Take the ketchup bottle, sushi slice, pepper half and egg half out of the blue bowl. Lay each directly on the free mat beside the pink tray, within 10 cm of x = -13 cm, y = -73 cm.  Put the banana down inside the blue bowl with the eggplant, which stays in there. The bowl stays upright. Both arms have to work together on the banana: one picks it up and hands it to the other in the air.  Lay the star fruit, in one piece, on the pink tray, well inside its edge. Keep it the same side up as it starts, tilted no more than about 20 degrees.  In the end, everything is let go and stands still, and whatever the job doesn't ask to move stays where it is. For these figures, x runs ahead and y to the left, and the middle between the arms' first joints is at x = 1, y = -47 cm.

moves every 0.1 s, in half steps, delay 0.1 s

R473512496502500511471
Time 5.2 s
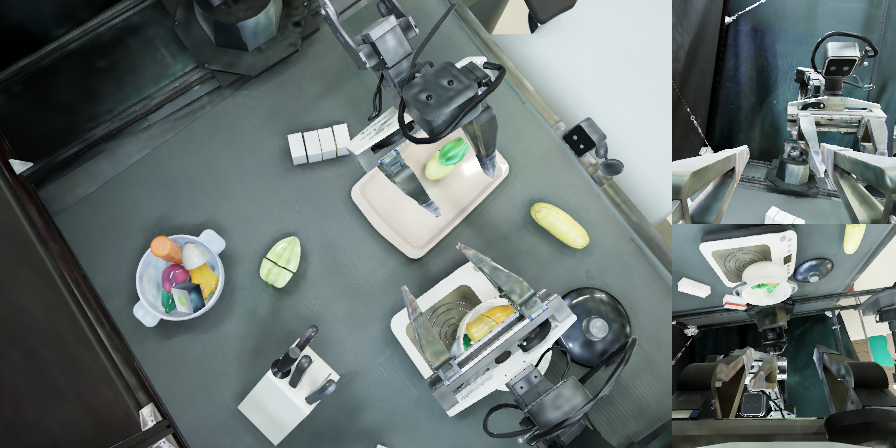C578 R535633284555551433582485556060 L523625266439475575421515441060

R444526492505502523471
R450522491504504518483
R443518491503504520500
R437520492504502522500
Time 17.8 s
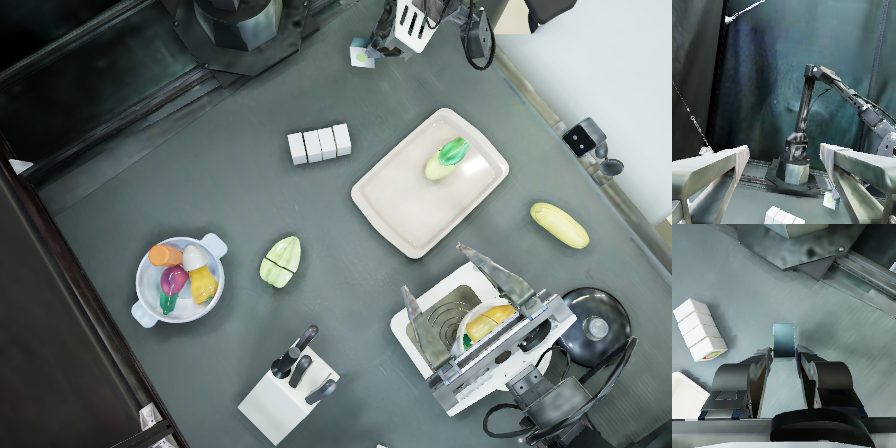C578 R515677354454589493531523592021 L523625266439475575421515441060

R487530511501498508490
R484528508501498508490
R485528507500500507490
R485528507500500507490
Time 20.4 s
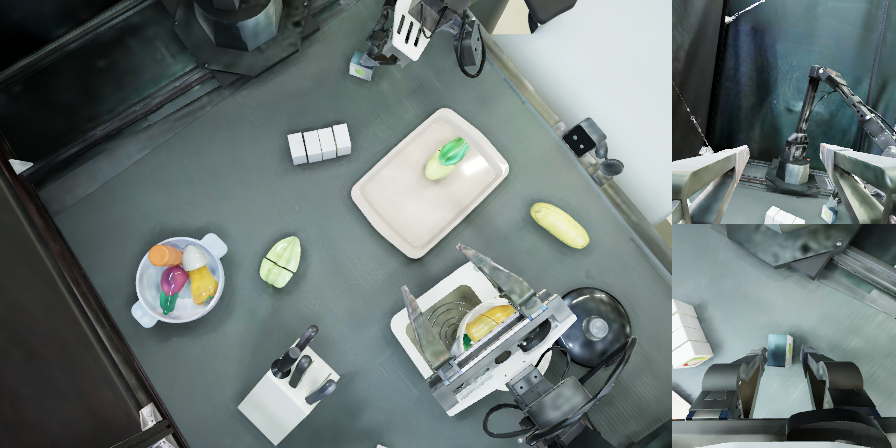C578 R513682355450586494530524593033 L523625266439475575421515441060

R502406462499506492517
R476434444499512487510
R460462432498516486500
R450480432498516486500
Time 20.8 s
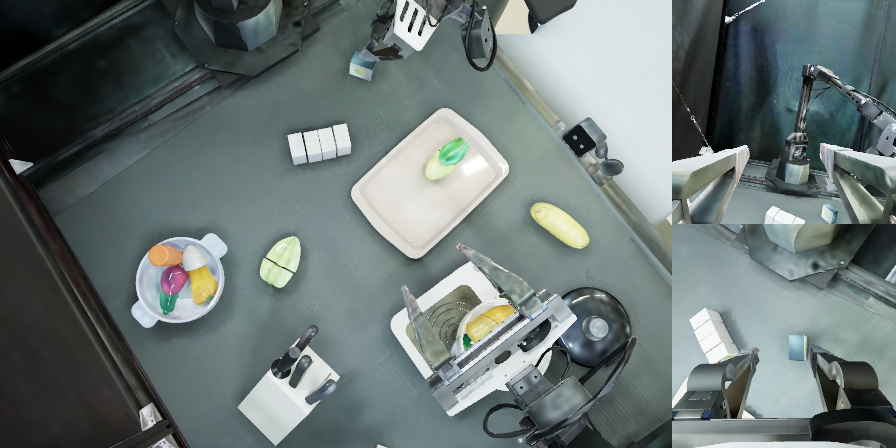C578 R512670350452588496534523591049 L523625266439475575421515441060

R465488453499512492500
R462492453499512492500
R454492447500512490500
R446490434497516488500
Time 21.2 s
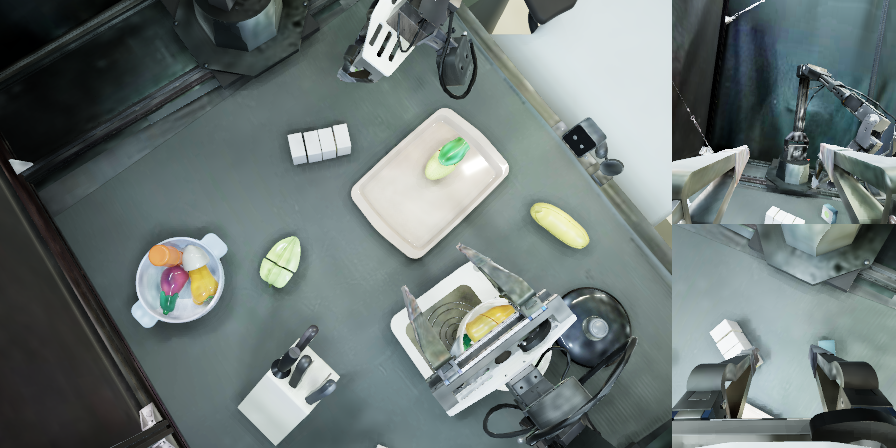C578 R505669342457590500542521588050 L523625266439475575421515441060

R460492452497512490500
R461492455497510490500
R456492449499510492500
R443490435498516489500
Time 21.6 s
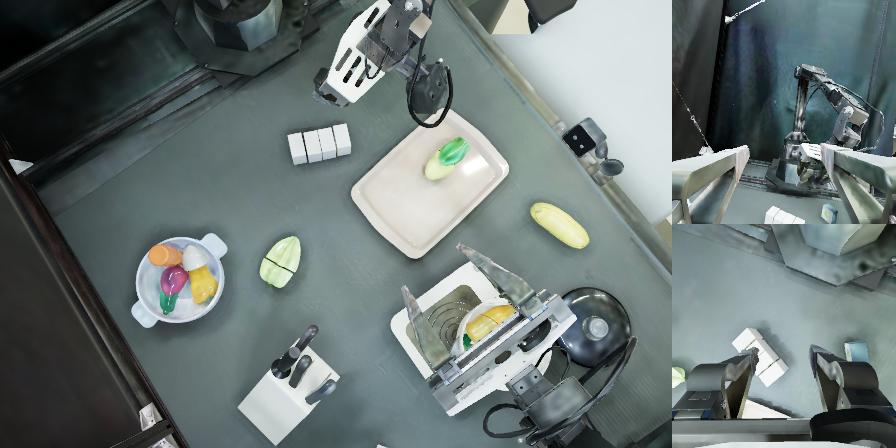C578 R497668333461592502549519585050 L523625266439475575421515441060

R459492451499512492500
R459492454497512490500
R457490447497512490500
R445488436495516489500
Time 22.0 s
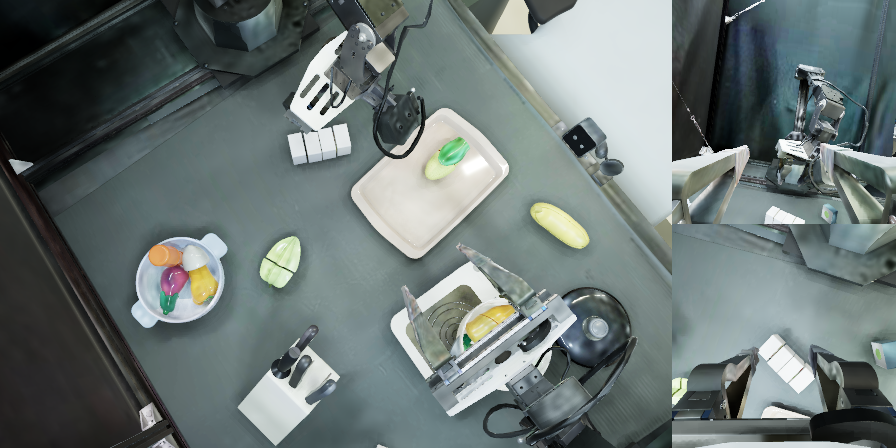C578 R489667325466594506556516581050 L523625266439475575421515441060

R463488449496512492500
R464488447496512492500
R460490439497512490500
R447490430497516488500
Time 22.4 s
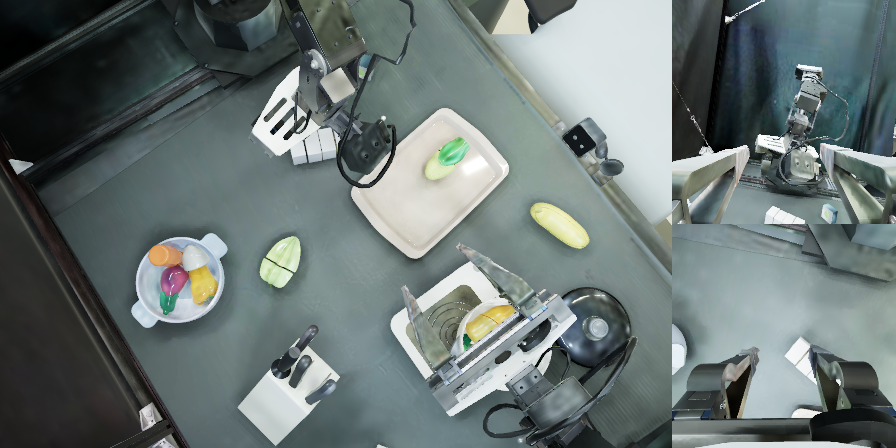C578 R482666317470595507563514577050 L523625266439475575421515441060

R461492448497512490500
R463492449496512492500
R459492441497512490500
R445490429495516489500
